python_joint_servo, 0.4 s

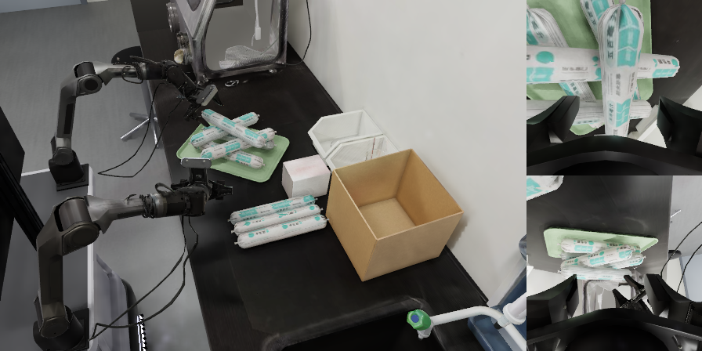R joints 13 112 -84 62 55 -88, 422 -42 184, 23 79 -56, -94 32 7, 68. L joints 7 115 -97 -12 45 73, 523 334 152, 53 -8 -85, 75 52 41, 77. Camera 336 -886 1039, 21 68 -70, 96 -29 0
right.servo_j([0.223, 1.951, -1.473, 1.083, 0.959, -1.541])
right.gripper.move(0.068)
left.servo_j([0.117, 2.011, -1.686, -0.211, 0.789, 1.268])
left.gripper.move(0.077)

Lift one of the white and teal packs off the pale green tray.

right.servo_j([0.227, 1.959, -1.510, 1.154, 1.046, -1.590])
left.servo_j([0.121, 1.994, -1.718, -0.241, 0.833, 1.296])
left.gripper.move(0.076)
